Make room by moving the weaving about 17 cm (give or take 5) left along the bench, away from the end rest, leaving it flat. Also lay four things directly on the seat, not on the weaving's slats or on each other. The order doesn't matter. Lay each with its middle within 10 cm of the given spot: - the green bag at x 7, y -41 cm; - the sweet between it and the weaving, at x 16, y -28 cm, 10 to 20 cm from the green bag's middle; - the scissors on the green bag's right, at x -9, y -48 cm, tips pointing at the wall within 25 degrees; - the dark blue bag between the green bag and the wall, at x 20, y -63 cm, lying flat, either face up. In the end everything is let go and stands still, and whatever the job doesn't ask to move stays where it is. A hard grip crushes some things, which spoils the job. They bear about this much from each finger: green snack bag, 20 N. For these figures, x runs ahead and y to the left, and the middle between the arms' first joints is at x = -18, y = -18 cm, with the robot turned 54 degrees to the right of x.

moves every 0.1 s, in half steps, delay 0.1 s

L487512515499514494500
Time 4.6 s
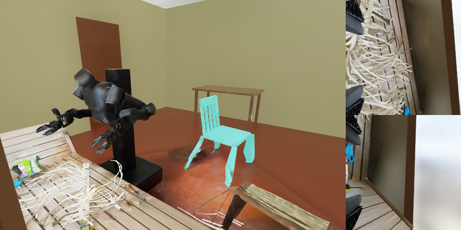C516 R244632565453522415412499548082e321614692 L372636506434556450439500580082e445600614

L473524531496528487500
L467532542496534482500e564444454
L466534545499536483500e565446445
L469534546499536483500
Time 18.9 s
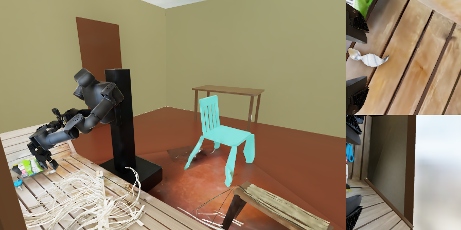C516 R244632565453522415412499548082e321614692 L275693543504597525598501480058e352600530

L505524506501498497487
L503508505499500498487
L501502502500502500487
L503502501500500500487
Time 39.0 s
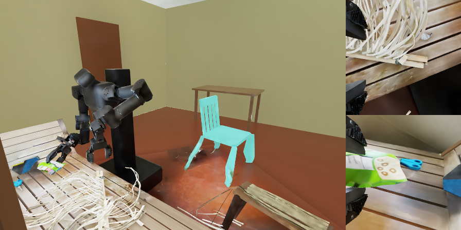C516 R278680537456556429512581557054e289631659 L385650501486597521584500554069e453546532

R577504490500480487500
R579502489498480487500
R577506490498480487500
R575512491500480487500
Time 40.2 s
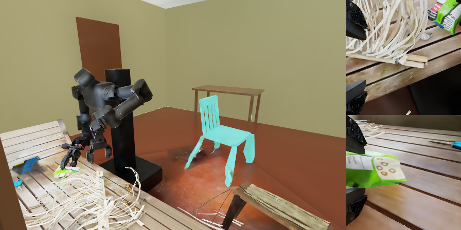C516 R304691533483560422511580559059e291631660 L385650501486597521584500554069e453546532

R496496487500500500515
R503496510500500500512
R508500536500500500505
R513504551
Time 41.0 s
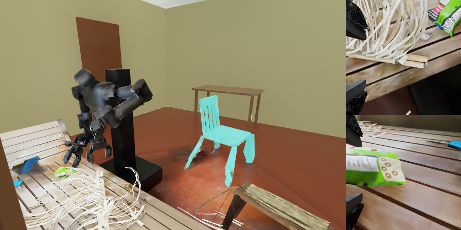C516 R306687542482560422511580559078e290629668 L385650501486597521584500554069e453546532

R511420528
R509446514
R506482504
R504502503
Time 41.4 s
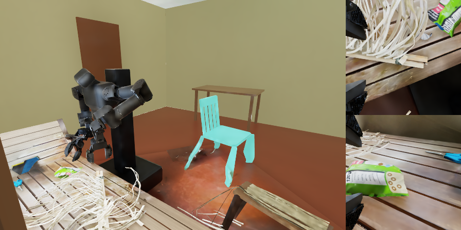C516 R307676546482560422511580559078e289627672 L385650501486597521584500554069e453546532

R504502503
R504502503
R502502504
hold
hold
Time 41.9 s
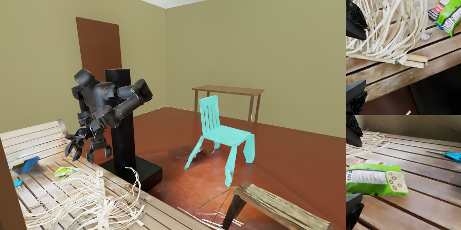C516 R307676546483560422511580559078e287627672 L385650501486597521584500554069e453546532

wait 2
R481486484502486508500
R462470472503472516500
R442450457500468524500
R444448456500468524500
R447452459501466521500
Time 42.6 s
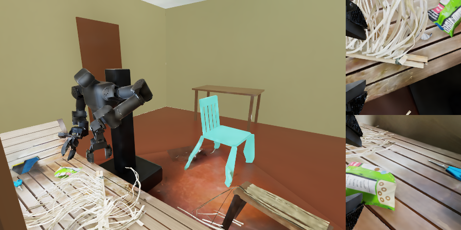C516 R301671542491562422491578562078e274623669 L385650501486597521584500554069e453546532

R444452458501466521500
R444456458500468522500
R445462460500468522500e438462472
R445474464502468523500
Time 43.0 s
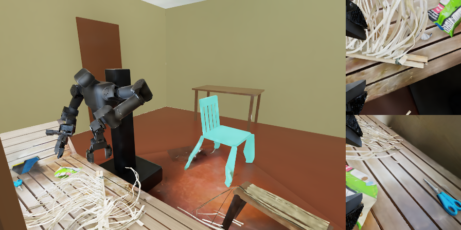C516 R292664535502563422465573559078e257615663 L385650501486597521584500554069e453546532

R441480464502468523500
R442488466502468523500
R442494466502468523500
R443504469502468523500
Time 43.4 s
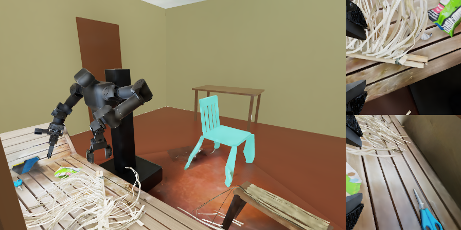C516 R282662529511566426442565549078e247607657 L385650501486597521584500554069e453546532

R442510472502468523500
R444520476504468522500
R444524476506468522500
R449526476505468520495
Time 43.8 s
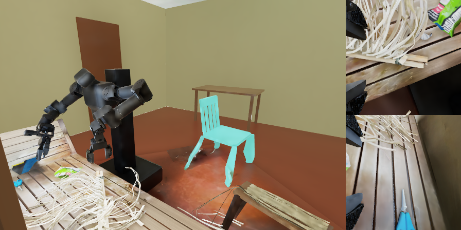C516 R273665525518570431422553534078e241601649 L385650501486597521584500554069e453546532

R449524476503468521495
R448526478504470522495
R448526478506470522500
R449526478505468520500
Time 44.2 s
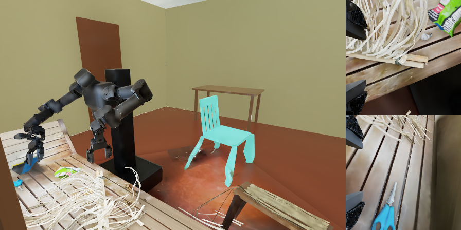C516 R263671520523575437409540515073e238597638 L385650501486597521584500554069e453546532

R449524478505468520500e502484439
R450526479506468522500e505484440
R452524479505470520500
R450524479505470520495
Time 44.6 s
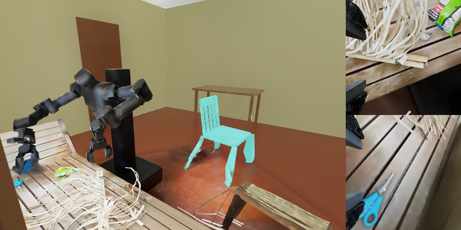C516 R254676516525580446404526493073e239594625 L385650501486597521584500554069e453546532

R448526480506468522495
R452526479506468522495
R456526481505470520500
R471518490503482512500
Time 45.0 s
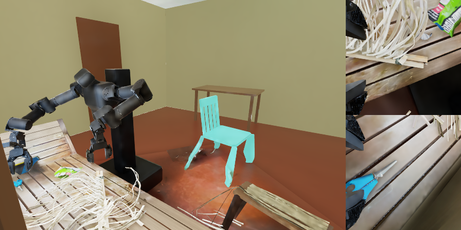C516 R245681512525585454405512470068e241589614 L385650501486597521584500554069e453546532

R482520491503484512500
R489524487502480514500
R496522487502480514500
R494520492503484512500
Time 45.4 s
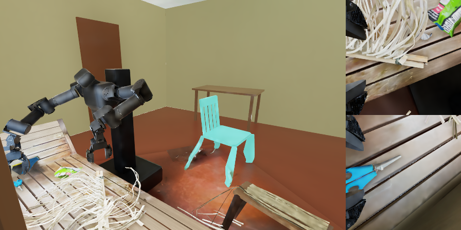C516 R242686509523588459410504457067e244589607 L385650501486597521584500554069e453546532

R497514493502488508500
R501512493501490506500
R499512494501490506500
R501512493503490505500
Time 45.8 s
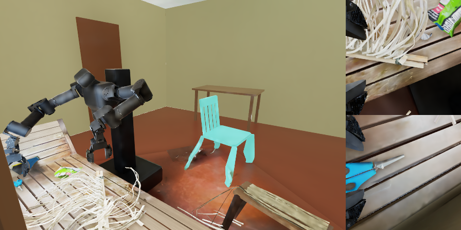C516 R242689508522590462414500450067e247589603 L385650501486597521584500554069e453546532

R501512493503490507500
R500508496501494506500
hold
hold
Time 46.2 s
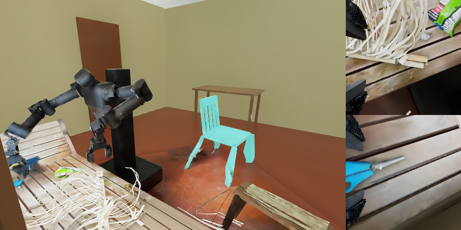C516 R242691507520591464417497445067e250590600 L385650501486597521584500554069e453546532

hold
hold
R503516492
R508532485500504500500
R513536489
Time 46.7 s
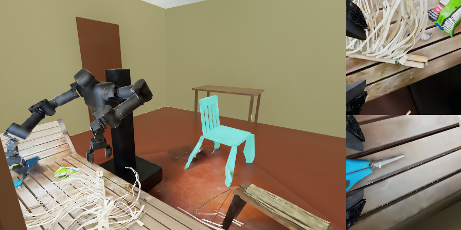C516 R243693506520591464417496445067e251591599 L385650501486597521584500554069e453546532

R504532494
R498522496
R498520501
R497508504500502500492
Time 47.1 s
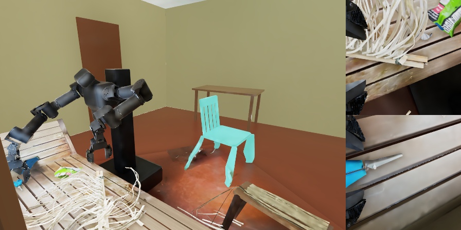C516 R244698504519591464416497446067e257594595 L385650501486597521584500554069e453546532

R498498505500502500492
R500492504500500500484
R497490504500500500484
R499492503500500500484
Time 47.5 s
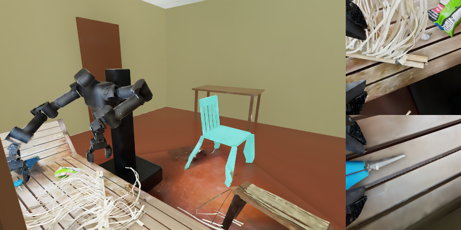C516 R244699505519591464416497446056e256594596 L385650501486597521584500554069e453546532

R499492503500502500484
R501496502500502500484
R500498500500500500484
R498498501500500500484
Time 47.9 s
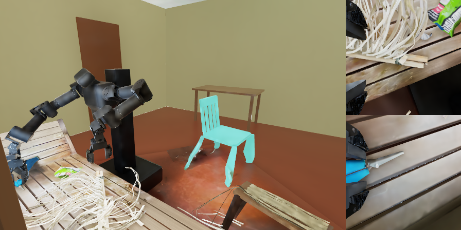C516 R244697506519591464415497447037e255593597 L385650501486597521584500554069e453546532

R498500501500500500484
R498500501500500500484
R498500501500500500492
R500500500500500500492
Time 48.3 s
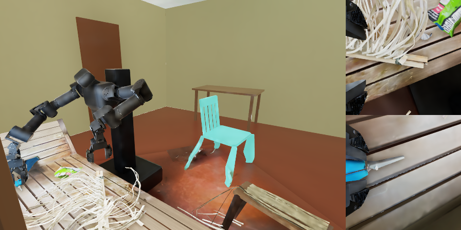C516 R244697506519591464415497447034e254593597 L385650501486597521584500554069e453546532

R498486501500500500492
R499472503
R496450502
R499434503
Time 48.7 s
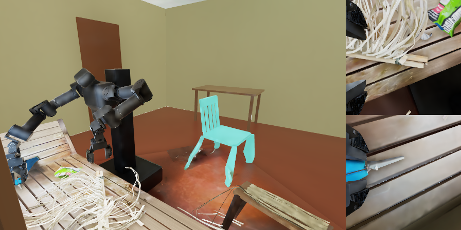C516 R243694507519592465415497447034e252591599 L385650501486597521584500554069e453546532

R501454497
R504480494
R507498497
R504498498
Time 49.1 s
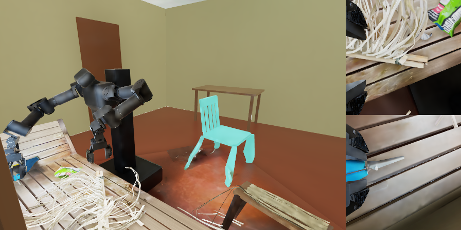C516 R243687507519591464415497447034e247588603 L385650501486597521584500554069e453546532

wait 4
R514498524500516500490
R529498551500532500490
R530500539501520497490
R539496535500518496490
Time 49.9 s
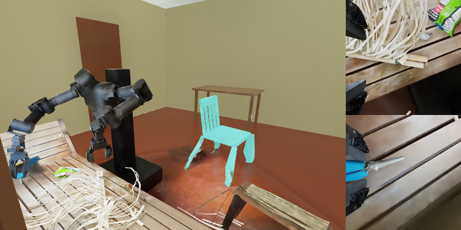C516 R245688513514592462409496459034e243589610 L385650501486597521584500554069e453546532

R534494548500532500490
R541500567500536500490
R547498562499536498490
R528496535499520498490
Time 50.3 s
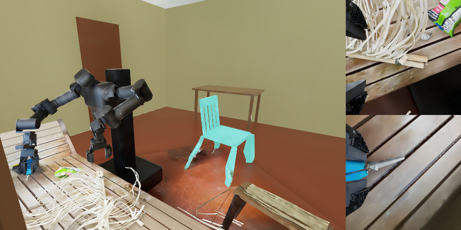C516 R251687524504592460402496481034e241594620 L385650501486597521584500554069e453546532

R528496535499520498490
R528496549497534499490
R541504567501538497490e526560569
R540502565499538498490e533560569
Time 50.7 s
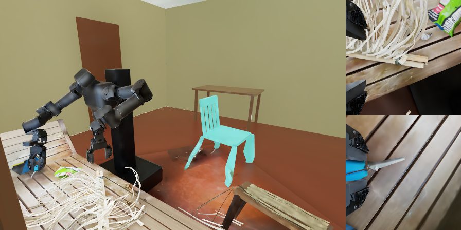C516 R257687533495591460400496502033e242601629 L385650501486597521584500554069e453546532

R528498535498520496490
R525500539499522498490
R525494548498534501490
R531504541501520497490
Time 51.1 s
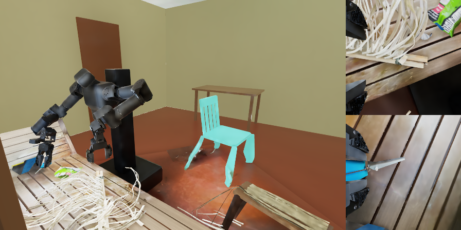C516 R262686542487591461403496523033e247609639 L385650501486597521584500554069e453546532

R529502542501522497490
R524496551498534501490
R529504542499520498490
R531502541501522497490
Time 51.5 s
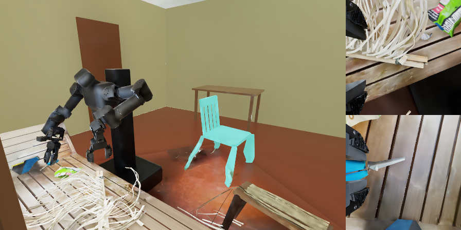C516 R267686552480591464409496540033e252614649 L385650501486597521584500554069e453546532

R526496550500534500490
R547502566500538496490
R547502566498538496490
R530500539499522498490
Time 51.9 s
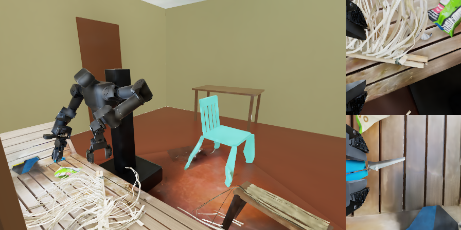C516 R273686562472591470421496561033e258618657 L385650501486597521584500554069e453546532

R526510532501516497490
R519516535500522500490
R522542532501516497490
R516560515501506497490
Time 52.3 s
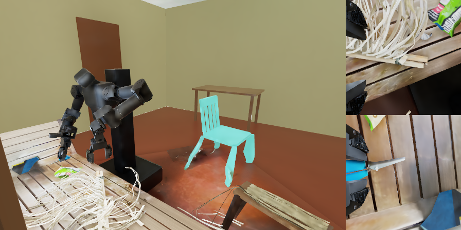C516 R277688569468591474431497572033e264620663 L385650501486597521584500554069e453546532

R503550505
R503536505
R501516502500500500517e515506504
R504506503500500500517e513506505
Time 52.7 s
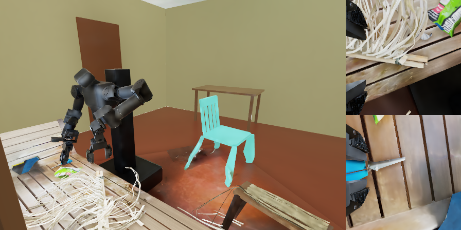C516 R278697570468591474432497573034e267622664 L385650501486597521584500554069e453546532

R501502502500500500514
R500500500500500500506
hold
hold
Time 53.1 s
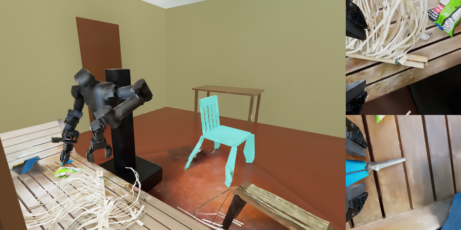C516 R278697571468591475432497573049e268622665 L385650501486597521584500554069e453546532

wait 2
R499476498
R498450496
R494436492
R493434490
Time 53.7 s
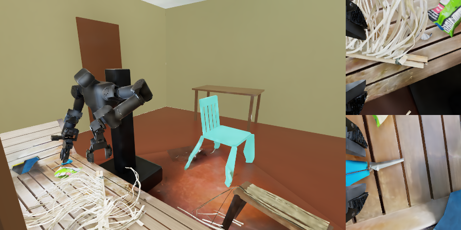C516 R278691571469592475432496573049e267622664 L385650501486597521584500554069e453546532

R494460492
R497486493
hold
hold
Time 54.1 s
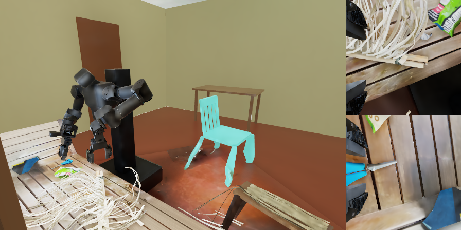C516 R278685569469591474432497573049e265621663 L385650501486597521584500554069e453546532

R471492494506492513500
R445484486510484526500
R429480481508478530505
R459486489509488520505
R459486489512490521505e340358375
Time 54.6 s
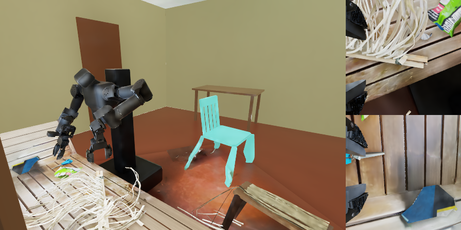C516 R268682567458587475426483565051e258617657 L385650501486597521584500554069e453546532

R447480486516484530505e336312315
R402476494522478545500e364302312
R355478507525478557505e398304334
R358480514520486550500e432342380
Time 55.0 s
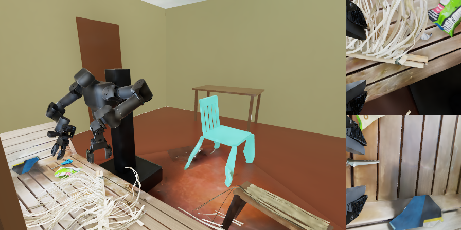C516 R270680562455585473421476556056e242601638 L385650501486597521584500554069e453546532

R358472508519486549500e461370405
R380472495517482545500e485406427
R420478485513480536500
R457490494508488521500
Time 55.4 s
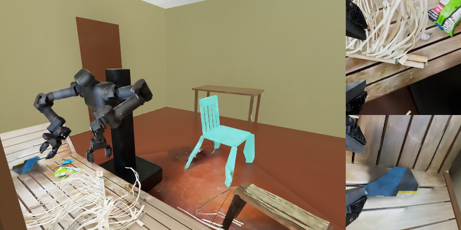C516 R248675562435572476426447542058e234580620 L385650501486597521584500554069e453546532

R461502503507490519500
R462510505510486522500
R463510506509488520500
R470510508506490517500
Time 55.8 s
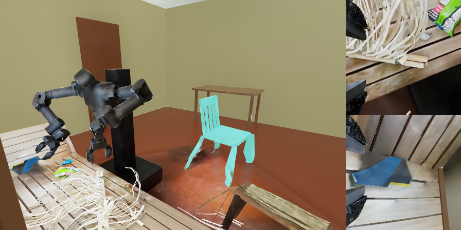C516 R240676561428564474431435532058e236576613 L385650501486597521584500554069e453546532

R477514509506492513500
R482512509505494511500
R485510505504496509500
R487508506504496509500
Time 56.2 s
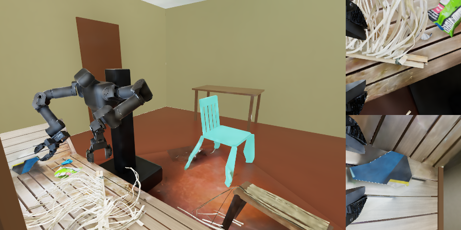C516 R236678563424559472435428526058e238575609 L385650501486597521584500554069e453546532

R486508507502496508500
R486508507502494508500
R487506506503496505500
R495504503
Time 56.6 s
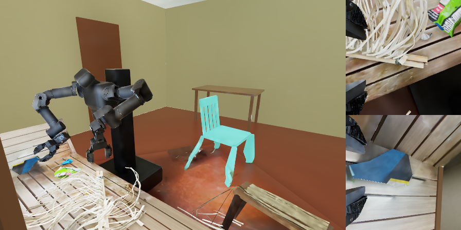C516 R234680564422555470438425522058e240575606 L385650501486597521584500554069e453546532

Re506496488
Re506496488
hold
hold
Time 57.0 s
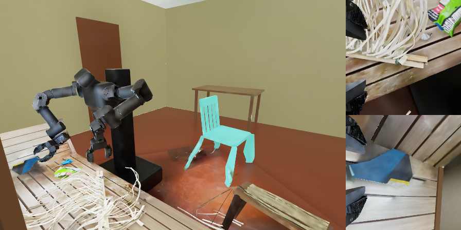C516 R234680564422555470439424522058e240574604 L385650501486597521584500554069e453546532

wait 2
R489510501
R476520500499502503500
R470522503
R476522505
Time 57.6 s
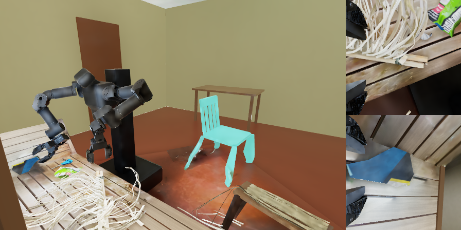C516 R231682564421554471439424522058e241575604 L385650501486597521584500554069e453546532

R483516506e507498488
R486512509e508494485
R495502504500500500495
R497496504500500500495
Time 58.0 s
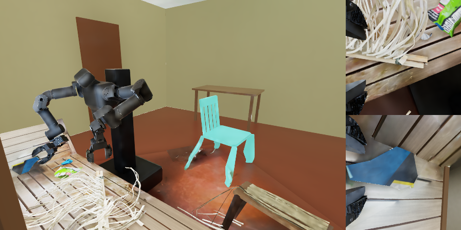C516 R228686565421554471439424523058e242576603 L385650501486597521584500554069e453546532

R500496504500500500495
R502496504500500500495
R502498504500502500495e507494486
R498498501501502502495e508494485
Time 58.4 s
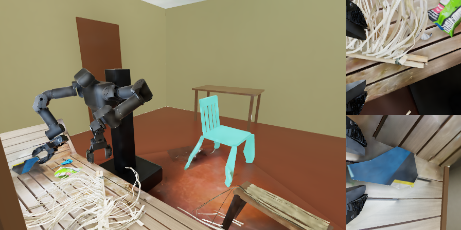C516 R229685565421554471439424523053e242575603 L385650501486597521584500554069e453546532

R498500501501500502495
R498500501500500500495
R498500501500500500495
R498500501500500500495
